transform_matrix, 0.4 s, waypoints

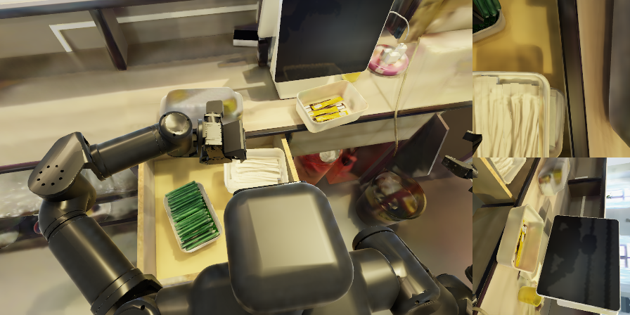R 260 -529 201, 83 48 -29, 50 -86 2, 105. L 413 37 13, 15 -12 -98, -13 -99 10, 105. Camera 5 69 745, 49 -9 -87, -17 -98 0
right matrix: 0.246 0.505 0.828 0.260 0.163 -0.863 0.478 -0.529 0.956 0.017 -0.294 0.201; gripper: 0.105
left matrix: 0.980 -0.131 0.153 0.413 -0.113 -0.986 -0.119 0.037 0.166 0.099 -0.981 0.013; gripper: 0.105

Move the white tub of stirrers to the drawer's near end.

left matrix: 0.979 -0.131 0.155 0.413 -0.113 -0.986 -0.119 0.038 0.168 0.099 -0.981 -0.011; gripper: 0.036
